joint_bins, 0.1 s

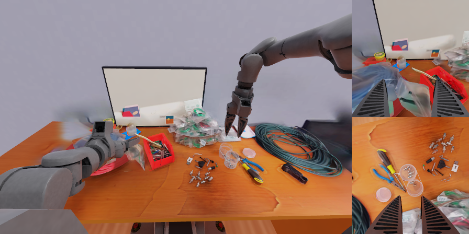R joints 26 -26 -141 -47 9 66 53, 328 -267 149, 0 0 -100, 23 97 0, 47. L joints 104 1 -5 -160 -3 79 -3, 252 247 171, 88 -1 -48, 0 -100 1, 119. Base. Camera -240 24 575, 86 -1 -50, -1 -100 1

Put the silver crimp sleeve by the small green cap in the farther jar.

127 126 132 127 127 128 130 123 128 128 128 128 128 128 128 253 128 128 128
